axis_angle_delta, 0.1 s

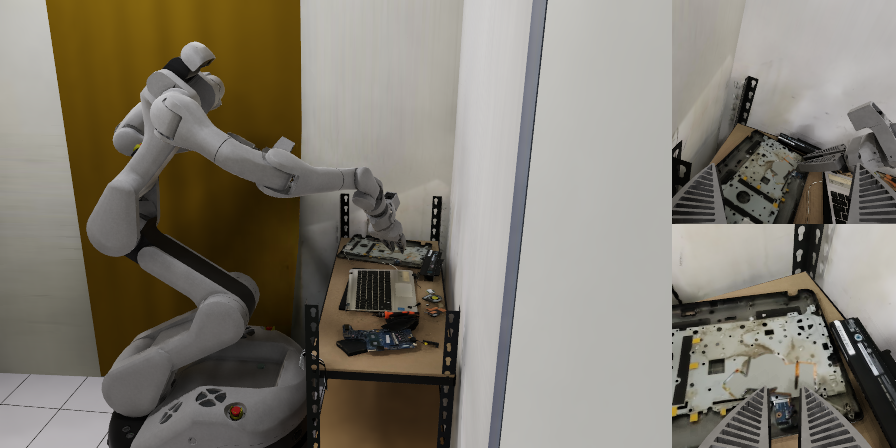R 596 175 56, 27 60 -76, 92 -40 1, 27. L 348 263 236, 93 -1 -38, 12 -94 32, 118. Camera 603 -1764 845, -10 93 -34, 99 11 0

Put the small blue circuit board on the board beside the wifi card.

right position: -0.1 -0.1 -0.9; rotation: -0.15 0.39 -0.91 0.1; gripper: 2.7
